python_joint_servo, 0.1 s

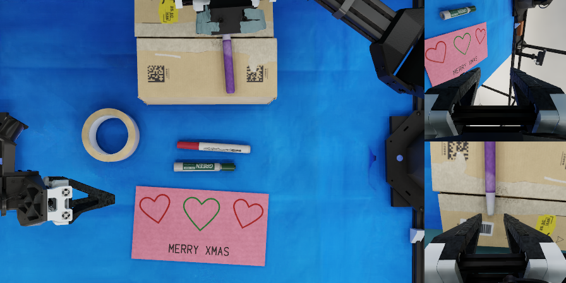R joints -34 36 -43 13 105 -126, 239 -35 169, -29 -3 -96, -8 100 -1, 30. L joints -23 -35 61 -104 -21 4, -54 154 205, 2 -87 -49, -1 -49 87, 39. Camera 10 -4 851, 3 -2 -100, 0 -100 2
right.servo_j([-0.596, 0.633, -0.749, 0.223, 1.841, -2.193])
right.gripper.move(0.030)
left.servo_j([-0.398, -0.613, 1.064, -1.815, -0.365, 0.072])
left.gripper.move(0.039)

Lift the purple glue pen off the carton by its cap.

right.servo_j([-0.595, 0.604, -0.705, 0.227, 1.817, -2.204])
right.gripper.move(0.032)
left.gripper.move(0.040)
